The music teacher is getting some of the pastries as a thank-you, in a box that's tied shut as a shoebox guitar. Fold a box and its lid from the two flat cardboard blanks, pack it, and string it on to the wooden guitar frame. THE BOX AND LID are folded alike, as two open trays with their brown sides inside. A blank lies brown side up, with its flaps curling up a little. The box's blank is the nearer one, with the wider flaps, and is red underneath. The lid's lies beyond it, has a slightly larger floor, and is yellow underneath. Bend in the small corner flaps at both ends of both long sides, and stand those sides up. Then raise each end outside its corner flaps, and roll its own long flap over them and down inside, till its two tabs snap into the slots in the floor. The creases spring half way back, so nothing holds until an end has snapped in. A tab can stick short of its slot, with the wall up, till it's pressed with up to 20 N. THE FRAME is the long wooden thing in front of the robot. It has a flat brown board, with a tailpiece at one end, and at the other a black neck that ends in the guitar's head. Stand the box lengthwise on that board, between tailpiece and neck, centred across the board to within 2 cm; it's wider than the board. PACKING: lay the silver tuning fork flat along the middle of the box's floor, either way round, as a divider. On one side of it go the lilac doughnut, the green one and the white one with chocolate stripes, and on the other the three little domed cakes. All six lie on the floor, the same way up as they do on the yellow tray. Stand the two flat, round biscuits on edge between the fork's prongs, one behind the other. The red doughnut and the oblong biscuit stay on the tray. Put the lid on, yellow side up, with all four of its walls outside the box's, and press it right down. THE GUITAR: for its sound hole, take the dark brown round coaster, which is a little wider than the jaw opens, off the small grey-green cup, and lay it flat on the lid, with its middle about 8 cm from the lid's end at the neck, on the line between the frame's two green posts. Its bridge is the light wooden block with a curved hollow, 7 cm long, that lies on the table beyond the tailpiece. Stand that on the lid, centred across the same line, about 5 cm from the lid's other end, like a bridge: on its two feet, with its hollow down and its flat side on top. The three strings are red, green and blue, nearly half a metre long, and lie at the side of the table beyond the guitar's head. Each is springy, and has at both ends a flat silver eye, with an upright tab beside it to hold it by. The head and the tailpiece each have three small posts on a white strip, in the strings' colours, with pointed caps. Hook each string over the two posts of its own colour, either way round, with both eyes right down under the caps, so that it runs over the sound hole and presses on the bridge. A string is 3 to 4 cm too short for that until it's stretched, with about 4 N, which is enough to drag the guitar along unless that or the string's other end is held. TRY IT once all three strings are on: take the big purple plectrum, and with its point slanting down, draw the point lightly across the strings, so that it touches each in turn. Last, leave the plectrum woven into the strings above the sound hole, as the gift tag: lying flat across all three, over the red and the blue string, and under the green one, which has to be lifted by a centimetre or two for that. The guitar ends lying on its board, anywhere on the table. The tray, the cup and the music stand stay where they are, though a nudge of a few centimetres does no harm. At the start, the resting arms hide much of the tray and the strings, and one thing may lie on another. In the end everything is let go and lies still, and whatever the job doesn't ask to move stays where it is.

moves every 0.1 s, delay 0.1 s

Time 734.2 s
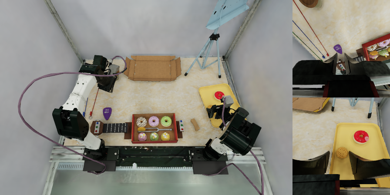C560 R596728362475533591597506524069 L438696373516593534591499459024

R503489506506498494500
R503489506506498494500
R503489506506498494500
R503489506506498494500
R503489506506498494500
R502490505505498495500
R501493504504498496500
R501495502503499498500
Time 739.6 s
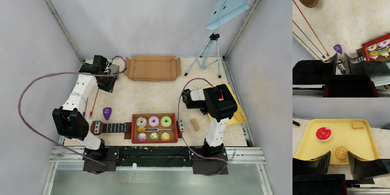C560 R600733365593532518518504402061 L438696373516593534591499459024

R502509492495500496500
R501512492495500497500
R501514492496501499500
R500514492496501500500
R500513493497502501500
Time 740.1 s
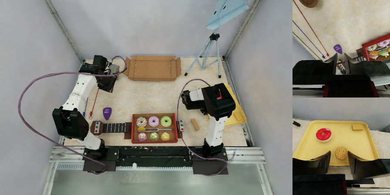C560 R600733365594527519519501402061 L438696373516593534591499459024

R499513493497502502500
R499512493497502502500
R499512493497502502500
R499512493497502502500
R499512493497502502500
R499512493497502502500
R499512493497502502500
R499512493497502502500
R499512493497502502500
R499512493497502502500
R499512493497502503500
R499512493497502503500
R499512493497502503500
R499512492497502503500
R499512492497502502500
R499512492497502502500
R499512493497502503500
R499514491497502503500
R498516490497502503500
R498516490496502503500
R499516490496502503500
R499514491497502503500
R499512492497502503500
R499512492497502502500
R499512492497502502500
R499512492497502503500
R499512493497502503500
R499512493497502503500
R499512492497502503500
R499512492497502503500
R499512492497502503500
R499512492497502503500
R499512492497502503500
R499512492497502503500
R499512492497502503500
R499512492497502503500
R499512492497502502500
R499512492497502502500
R499512492497502502500
R499512493497502503500
R499512493497502503500
R499512493498502503500
R499512492497502502500
R499512492497502502500
R499512492497502502500
R499512493498502503500
R499512492497502503500
R499512493497502502500
R499512492497502502500
R499512493498502503500
R499512493498502503500
R499512492497502503500
R499512492497502502500
R499506494497502502500
R500501496497502502500
R500496499498502503500
R500490500498502503500
R499491501497498502500
R498492501498495502500
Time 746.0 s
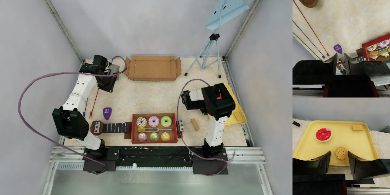C560 R600733365594528519519501402061 L438696373516593534591499459024

R500493501498492500500
R502493500497490498500
R502493501497489497500
R502493503497489496500
R502493504498492496500
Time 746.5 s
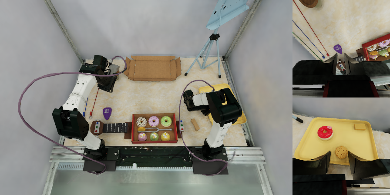C560 R600733364591532527528502404061 L438696373516593534591499459024

R502493504498495496500
R503492504498498496500
R504493501499500496500
R505492498499500495500
R505493497499501495500
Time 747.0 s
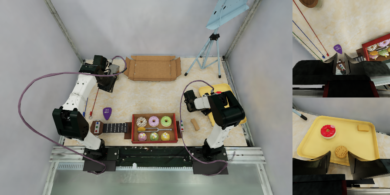C560 R599733366589533533534501406061 L438696373516593534591499459024

R505493496498501495500
R505493496498501495500
R506492496498501495500
R506493496498501495500
R505492496498501495500
R506493495499501495500
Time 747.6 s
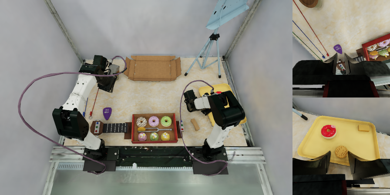C560 R599733366589533533534501406061 L438696373516593534591499459024

R506493495498501495500
R506493495498498495500
R506493496499496495500
R506493496499493495500
R505491499499492496500
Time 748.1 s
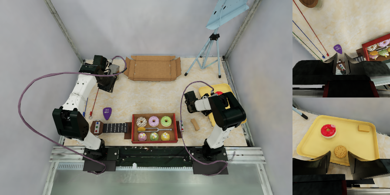C560 R599734365588533536538501407061 L438696373516593534591499459024

R504489503500491496500
R503488505501490496500
R503489505501489495500
R504490504501489495500
R503489506501488496500
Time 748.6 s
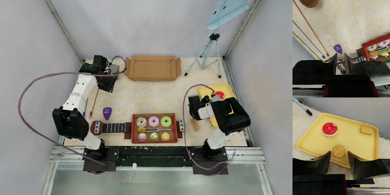C560 R599734364582533547550499413061 L438696373516593534591499459024

R503488507502487497500
R502488507503484497500
R502489507503482497500
R501489507503479497500
R500488510504475497500
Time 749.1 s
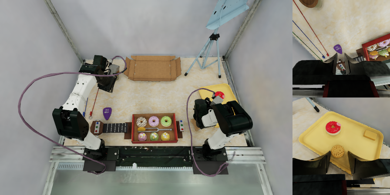C560 R600734363572533561565498424061 L438696373516593534591499459024

R498488510502474498505
R496488511501474499505
R494488512500474499505
R493489511499474500500
R494493508498475500500
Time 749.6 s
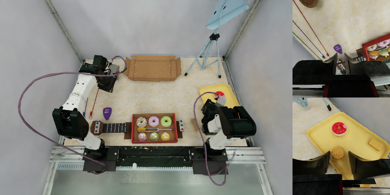C560 R601733364552534578583499445066 L438696373516593534591499459024

R493497505496475500500
R492503502494475501500
R490507500492475501500
R490507500495474501500
R490505501498474500500
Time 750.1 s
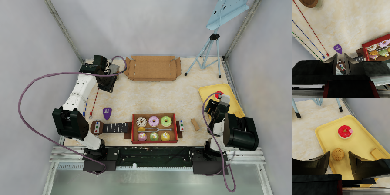C560 R602731365530537588595500468066 L438696373516593534591499459024

R491501503503474499500
R491500504506474498500
R491495506509473497505
R492491507511473495505
R493486508511472495505
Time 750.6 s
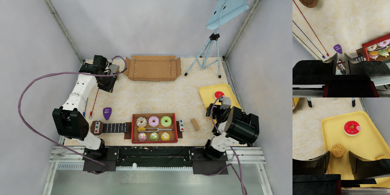C560 R601735363505538592600504493068 L438696373516593534591499459024

R493487509509470495500
R493488509507470496500
R493494506504470498500
R491500502500472500500
R491503499499475501500
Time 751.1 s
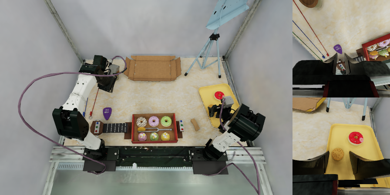C560 R601731366478529593597498523071 L438696373516593534591499459024

R490505497498478502500
R490506495497480503500
R491506495497482503500
R492505495497484504500
R492505494497485504505
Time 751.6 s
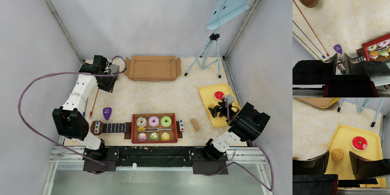C560 R600731366457530585589495546071 L438696373516593534591499459024

R492504494497486504505
R492506494498490504500
R492508493498493505500
R492507493498496505500
R495506496499497505500
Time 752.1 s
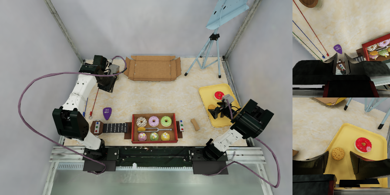C560 R599733365447531579582496556076 L438696373516593534591499459024

R497504498500498504500
R498503499500499504500
R499504499500499503500
R499506499
R499506499500499503500
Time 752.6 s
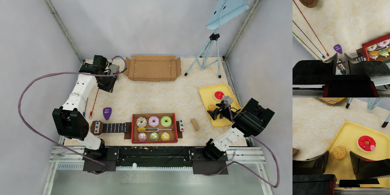C560 R599735364446531578582497557076 L438696373516593534591499459024

R498505499499499503500
R498505498498500503500
R498505498497500502500
R498505498497500502500
R497505497497500503500
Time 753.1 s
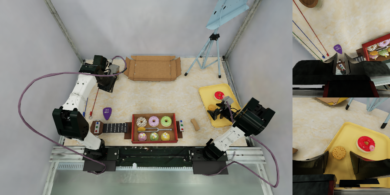C560 R599735365446529579582496558076 L438696373516593534591499459024

R498505497497500503500
R498505497497500503500
R497505498497500503500
R497505498497500503500
R497505498497500503500
R497505497496500503500
R497505497496500503500
R497504497496500503500
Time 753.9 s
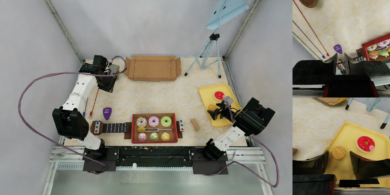C560 R599735365446529579582496558076 L438696373516593534591499459024

R498504497496500503500
R498504497496500503500
R498504498496500503491
R498503500497500503491
R498502501497500502484
R500501503497500502490
R500502503497500502493
R500503503497500502500
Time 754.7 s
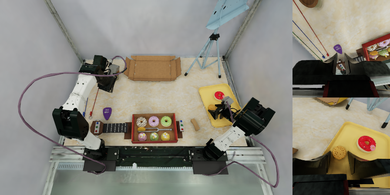C560 R599736365445529579582497558059 L438696373516593534591499459024

R500503503497500502500
R500504503
R500504502
R500504502
R500504502
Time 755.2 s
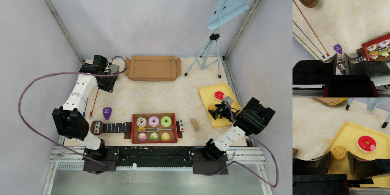C560 R599736365445528579582498558059 L438696373516593534591499459024

R500504502
R500504502
R500504502
R500504502
R500504502
R500503501
R501503500
R501503499
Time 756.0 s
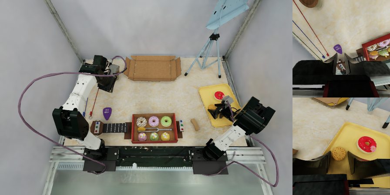C560 R599736366444528578581499558059 L438696373516593534591499459024

R501503499
R501503499
R501503499498501499489
R501503499498501499489
R501503499498501499491
R502503499
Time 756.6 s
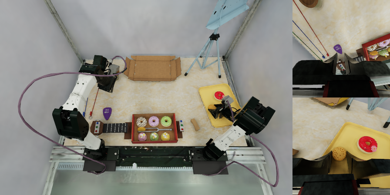C560 R598736366444528578581500558049 L438696373516593534591499459024

R502503499
R502503499
R502503499499501499488
R502503499499501499488
R502503499499501499489
R502503499
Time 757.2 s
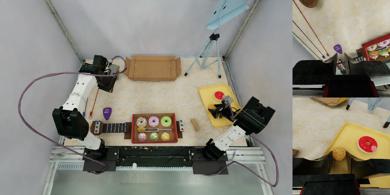C560 R598736366444528578581500558047 L438696373516593534591499459024

R502503499
R501492499498501498490
R499480499498501498490
R498469499497502498490
R496460499
R484451499493502499490
R472448497486504499490
R461448494480506498490
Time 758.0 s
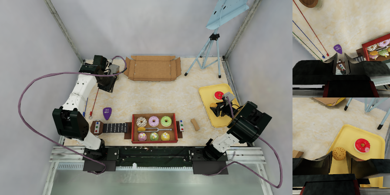C560 R598727365449537578583497556047 L438696373516593534591499459024

R458451491476508498490
R461467487474511500490
R463480483473512501490
R463492480474513501490
R464493481476513499490
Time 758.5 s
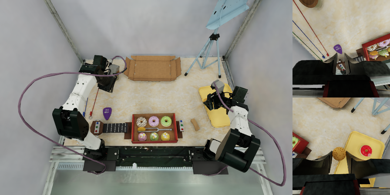C560 R581711364456559568585502553047 L438696373516593534591499459024

R464492484479513498490
R465490487481513497490
R465491488482514496490
R464492488483514496490
R462494488482514496490
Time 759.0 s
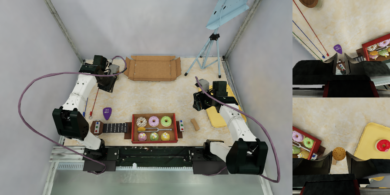C560 R565711357465578552589510545047 L438696373516593534591499459024

R462495488482515496490
R468494490484514496490
R467493490485514496490
R465493490484514496490
R467493490486512497490
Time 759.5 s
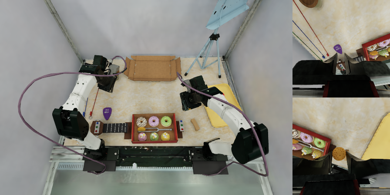C560 R549711353477591535593510535047 L438696373516593534591499459024

R464494488485512497490
R464494486484512497490
R466493487485511497490
R463493486484511497490
R463494484483511496490
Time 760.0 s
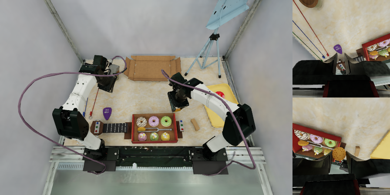C560 R534711350486597518596509526047 L438696373516593534591499459024

R466493484484510497490
R463493482483510496490
R463492479481511496490
R465491480482510497490
R462492478480510497490
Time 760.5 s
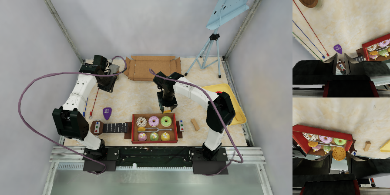C560 R519712347494600502599505516047 L438696373516593534591499459024

R463491474478510496490
R466489476480509497490
R468495472479509496490
R473498467479509496490
R480502467483508497490
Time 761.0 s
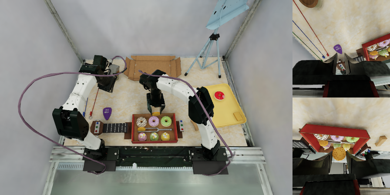C560 R505713344500599484600502508047 L438696373516593534591499459024

R486506467487506498490
R494507469491504500490
R498512471493504500490
R498514474495504502490
R496510478498504504490
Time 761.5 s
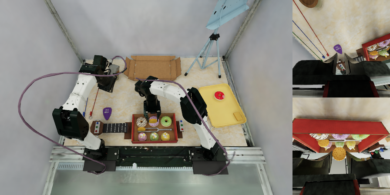C560 R502721334505596472600496505047 L438696373516593534591499459024

R493501484499503506490
R492496488500503507490
R492493492500503507490
R495494491499503506490
R496492491499503505490
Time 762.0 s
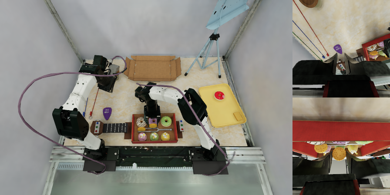C560 R502728331505596472600496504047 L438696373516593534591499459024

R496492491499502505490
R496492492498502504490
R496493492498502504490
R497494492498502504490
R498494491498502504490
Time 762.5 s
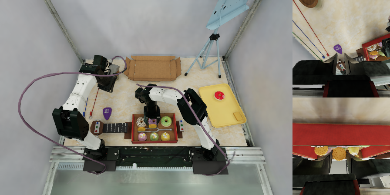C560 R501730331504596473600497504047 L438696373516593534591499459024

R499492491497502503490
R498490491497502503490
R498488492497502503490
R498488492497502503490
R498488492497502503490
R498488492497502503490
R498488492497502503490
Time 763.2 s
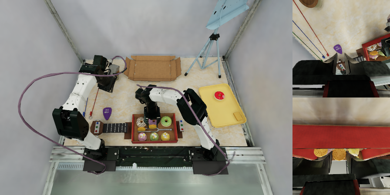C560 R501732331503596473600498504047 L438696373516593534591499459024

R498489492498502503490
R500490493
R500492495
R500495497
R501497498
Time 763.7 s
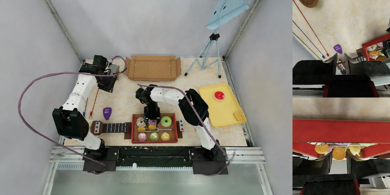C560 R500729329500596472600500502047 L438696373516593534591499459024

R501498498
R501498498
R501498498
R501498498
R501498498
R501498498
R500498499
R500498499
hold
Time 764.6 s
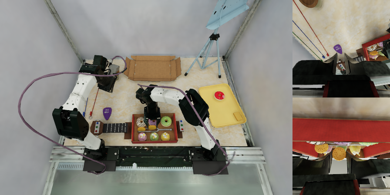C560 R500729329500596471600500502047 L438696373516593534591499459024

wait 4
R500501499
R500503498
R501503498
R500503499
R499502501
R498501502
R498501501
